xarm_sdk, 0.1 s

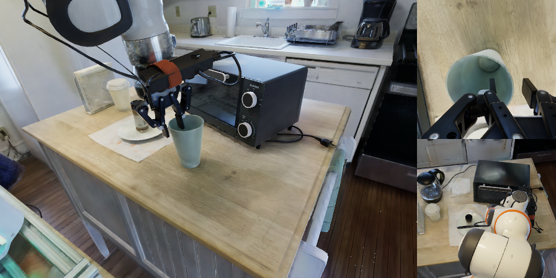R 365 -223 128, 14 -4 -99, -93 33 -14, 40. Camera 10 -557 395, 71 46 -53, 53 -85 -4
arm.set_servo_cartesian([365.2, -223.1, 128.2, -171.8, 0.3, -109.6])
arm.set_gripper_position(386)

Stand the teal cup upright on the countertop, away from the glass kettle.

arm.set_servo_cartesian([352.9, -217.8, 198.6, -171.9, 0.2, -110.2])
arm.set_gripper_position(383)
